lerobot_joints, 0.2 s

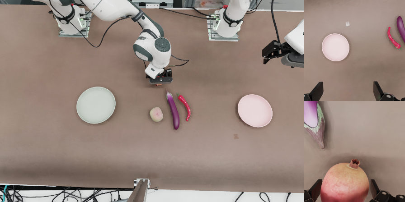R joints 47 47 11 -85 -12 131 58, 390 66 27, 0 -1 -100, 8 -100 1, 88. L joints 0 -2 -6 -94 4 89 4, 533 477 467, -1 8 -100, -20 -98 -7, 89. Camera 873 32 1037, -32 0 -95, -2 100 0
{"right_j1.pos": 47.3, "right_j2.pos": 47.3, "right_j3.pos": 11.3, "right_j4.pos": -85.4, "right_j5.pos": -11.8, "right_j6.pos": 131.1, "right_j7.pos": 57.9, "right_grip.pos": 99, "left_j1.pos": -0.3, "left_j2.pos": -2.4, "left_j3.pos": -6.0, "left_j4.pos": -93.7, "left_j5.pos": 4.2, "left_j6.pos": 88.5, "left_j7.pos": 3.8, "left_grip.pos": 100}

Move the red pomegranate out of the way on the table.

{"right_j1.pos": 47.0, "right_j2.pos": 47.2, "right_j3.pos": 11.4, "right_j4.pos": -85.7, "right_j5.pos": -11.6, "right_j6.pos": 131.6, "right_j7.pos": 57.7, "right_grip.pos": 53, "left_j1.pos": -1.1, "left_j2.pos": -1.9, "left_j3.pos": -7.8, "left_j4.pos": -96.7, "left_j5.pos": 3.9, "left_j6.pos": 91.8, "left_j7.pos": -0.5, "left_grip.pos": 73}
